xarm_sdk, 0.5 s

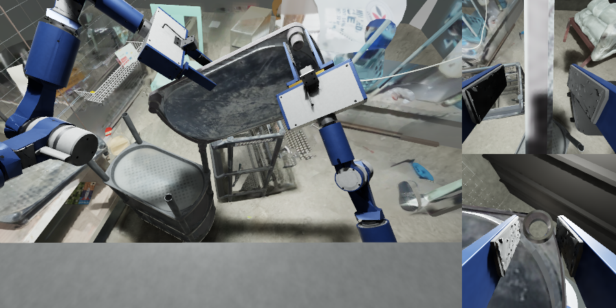R 584 -148 1257, 85 30 43, -1 -81 58, 38. L 619 52 1152, 4 -74 -68, -100 -2 -4, 70. Base. Camera 117 -1 1512, 57 -1 -82, 0 -100 1
right.set_servo_cartesian([583.6, -147.9, 1257.1, 53.4, -43.4, 136.7])
right.set_gripper_position(380)
left.set_servo_cartesian([619.4, 51.9, 1152.1, -176.5, -47.3, -91.4])
left.set_gripper_position(687)
base.move(0.0, 0.0, 0.0)

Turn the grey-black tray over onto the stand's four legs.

right.set_servo_cartesian([583.6, -147.9, 1257.0, 53.4, -43.4, 136.6])
right.set_gripper_position(0)
left.set_servo_cartesian([618.0, 47.2, 1148.9, -176.7, -47.5, -91.5])
left.set_gripper_position(296)
